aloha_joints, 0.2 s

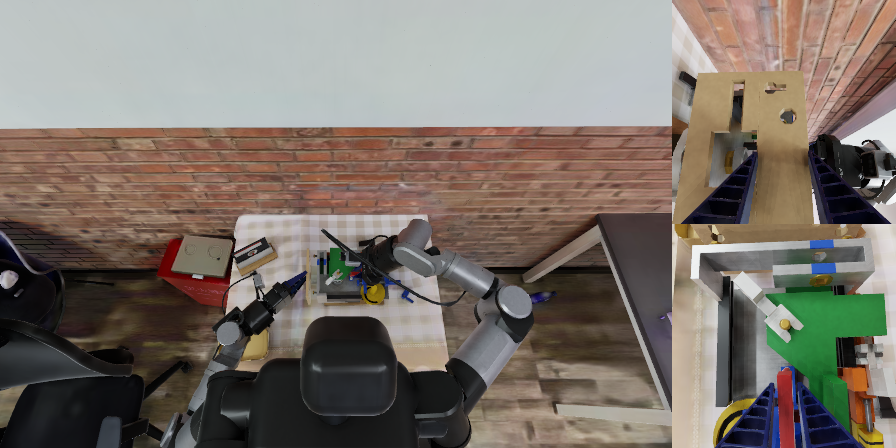R joints -71 -63 52 -105 80 -70 56, 375 -70 243, 0 53 -85, 100 0 0, 21. L joints 13 33 -9 -119 118 28 91, 368 94 239, 72 -70 0, 1 0 100, 43. Camera 25 -4 1296, 45 0 -89, -1 -100 0
[0.225, 0.568, -0.160, -2.072, 2.052, 0.487, 1.590, 0.42, -1.240, -1.103, 0.908, -1.841, 1.398, -1.228, 0.977, 0.21]

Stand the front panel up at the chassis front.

[0.215, 0.564, -0.180, -2.085, 2.037, 0.468, 1.583, 0.30, -1.240, -1.103, 0.908, -1.841, 1.398, -1.228, 0.977, 0.20]
